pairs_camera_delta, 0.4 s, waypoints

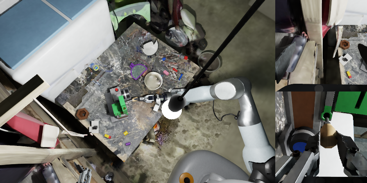R -12 50 1055, -100 2 -5, 4 -21 -98, 23. L -256 287 599, -63 -32 71, 65 -71 26, 92. Camera 1099, 0 -33 -94

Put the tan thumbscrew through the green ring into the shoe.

R: position x=-4 y=+0 z=+0 rotation rx=-0.1 ry=+0.0 rz=+0.3 grip=-11
